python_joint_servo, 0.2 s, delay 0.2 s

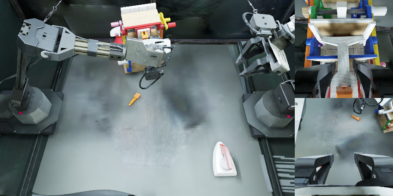R joints 3 -52 32 -2 73 4, -4 -257 316, 0 60 -80, 100 -1 -1, 37. L joints 4 29 -14 58 93 73, 213 34 217, 84 23 -49, -25 97 3, 30. Camera -428 0 810, 54 2 -84, 2 -100 -1
right.servo_j([0.046, -0.903, 0.551, -0.039, 1.268, 0.070])
right.gripper.move(0.037)
left.servo_j([0.063, 0.507, -0.243, 1.010, 1.621, 1.269])
left.gripper.move(0.030)

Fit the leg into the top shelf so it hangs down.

right.gripper.move(0.038)
left.servo_j([-0.014, 0.502, -0.325, 0.973, 1.706, 1.321])
left.gripper.move(0.031)
